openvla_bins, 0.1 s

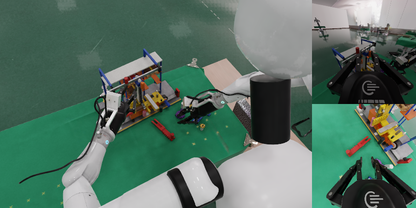R 117 73 1329, -62 37 70, -1 -89 46, 34. L -102 -61 1099, 32 -70 64, 95 24 -21, 36. Camera 1196, 0 -57 -82

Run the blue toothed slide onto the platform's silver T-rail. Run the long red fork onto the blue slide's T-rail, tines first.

131 126 130 128 134 123 89 133 132 127 129 131 125 93
